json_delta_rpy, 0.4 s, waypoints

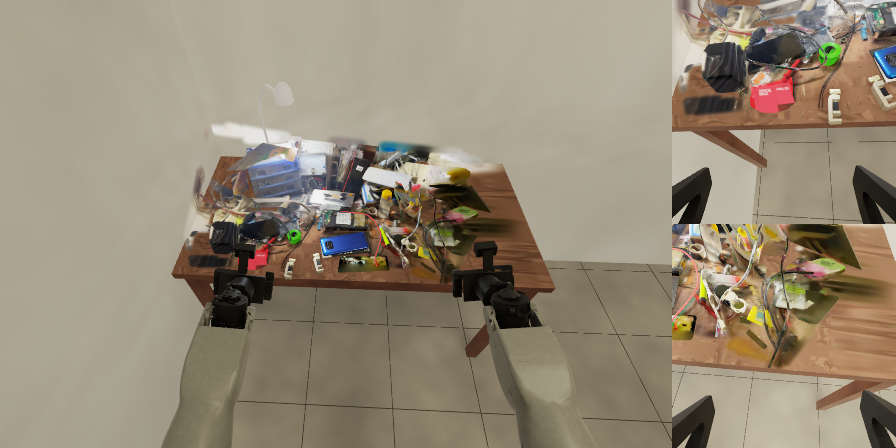R 606 -283 251, 80 -6 -60, 3 -99 14, 89. L 599 287 241, 78 10 -62, -1 -99 -17, 89. Base. Camera 158 57 970, 64 1 -77, 1 -100 0

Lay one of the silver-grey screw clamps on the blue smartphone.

{"right": {"position": {"x": 0.1, "y": -0.1, "z": 0.1}, "rotation": {"roll": 0.0, "pitch": -0.1, "yaw": 0.0}}, "left": {"position": {"x": 0.0, "y": 0.0, "z": 0.2}}, "base": {"forward": 15.5, "left": -12.4, "turn_left": 0.0}}
